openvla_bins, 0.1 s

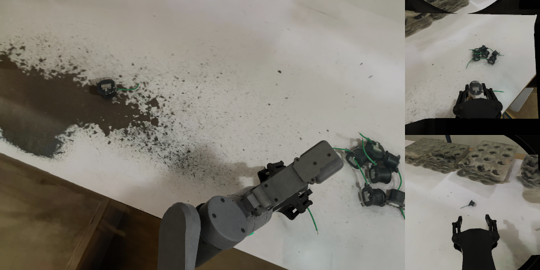R 1008 124 555, -9 -57 82, 100 -9 4, 72. L 156 78 678, 60 -14 79, 54 80 -27, 40. Camera 758, -1 -31 -95

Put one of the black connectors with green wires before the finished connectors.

128 128 128 128 128 128 255 146 138 126 127 132 139 75
